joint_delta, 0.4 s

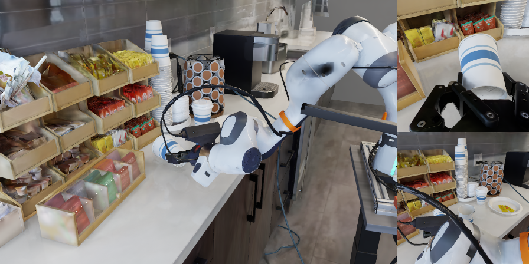R joints 65 56 -38 -93 -74 139 -34, 713 282 51, 83 -47 -30, -52 -84 -12, 68. Camera 293 1323 598, 29 -88 -38, -95 -31 0

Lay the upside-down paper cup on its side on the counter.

R521510480476423536501499
